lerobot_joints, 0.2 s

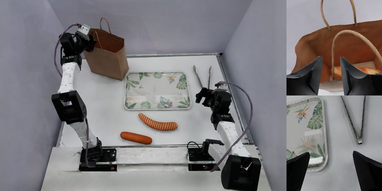R joints -8 51 23 4 -8 11, 306 -316 144, 91 2 -41, -8 -97 -22, 83. L joints 11 109 102 1 34 20, 584 337 338, 92 -39 -10, -40 -88 -27, 34. Camera -162 32 969, 50 1 -87, -1 -100 -2
{"right_j1.pos": -8.1, "right_j2.pos": 50.7, "right_j3.pos": 23.2, "right_j4.pos": 3.9, "right_j5.pos": -8.4, "right_j6.pos": 10.8, "right_grip.pos": 100, "left_j1.pos": 10.9, "left_j2.pos": 109.0, "left_j3.pos": 101.9, "left_j4.pos": 0.8, "left_j5.pos": 33.6, "left_j6.pos": 20.3, "left_grip.pos": 41}

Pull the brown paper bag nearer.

{"right_j1.pos": -8.1, "right_j2.pos": 50.7, "right_j3.pos": 23.2, "right_j4.pos": 3.9, "right_j5.pos": -8.4, "right_j6.pos": 10.8, "right_grip.pos": 100, "left_j1.pos": 11.1, "left_j2.pos": 108.8, "left_j3.pos": 101.9, "left_j4.pos": 1.1, "left_j5.pos": 33.8, "left_j6.pos": 20.2, "left_grip.pos": 0}
